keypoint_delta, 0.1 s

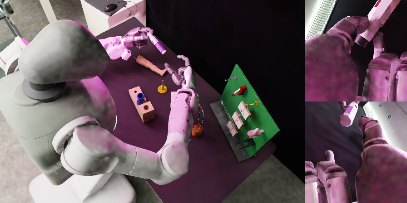R 97 911 753, -63 6 77, -78 -1 -63, 63, tips -57 -60 202, -53 -135 201, -26 -78 97, -6 -81 91, 13 -87 80. L -11 866 878, 70 -43 -58, 70 22 68, 15, tips -47 86 190, -48 112 192, -28 80 95, -8 83 91, 11 89 81. Camera 1156, 0 86 51, 100 0 0

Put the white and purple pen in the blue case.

R482491527495488499492491489t500500500i500500500 L500500500489496490510503511t500500500m500500500
